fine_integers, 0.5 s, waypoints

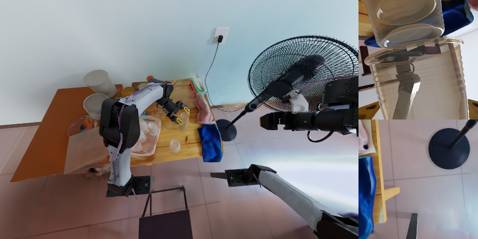R 209 -344 276, 45 0 -89, 0 -100 1, 94. L 312 9 141, -42 -74 -53, 79 -58 19, 53. Camera 46 73 638, 46 -6 -89, -6 -100 3
20870,-34416,27596,30518,29,7226,9400,31171,859,14058,21384,9404,-10360,5338

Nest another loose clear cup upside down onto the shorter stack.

20862,-34414,27596,30530,8,7219,9434,31255,1046,11225,21366,9857,-11009,4932
